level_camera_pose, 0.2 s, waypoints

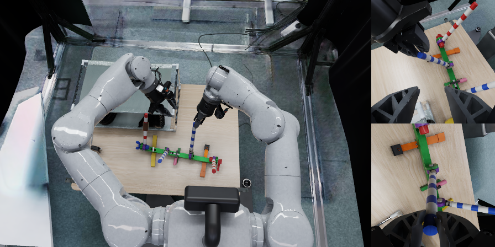R 43 1095 451, -34 86 -38, -39 -50 -77, 16. L -56 1000 471, 48 85 -24, -46 1 -89, 31. Camera 1304, 0 92 38, 100 0 0
R511774363466586462461450423016 L486750368548585476454501411031

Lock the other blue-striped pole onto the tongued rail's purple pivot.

R511774363466586462460450423031
